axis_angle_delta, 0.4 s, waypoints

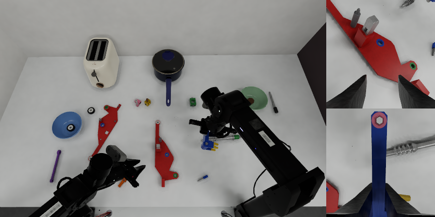R 284 -167 112, -5 9 -100, -21 -97 -7, 14. L 172 91 95, 36 -72 -59, -60 -67 43, 33. Camera 56 -1 805, 44 1 -90, 0 -100 -1

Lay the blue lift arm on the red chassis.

right position: -1.3 15.3 -1.9; rotation: -0.24 -0.23 0.94 13.9; gripper: 0.0
left gripper: 3.5
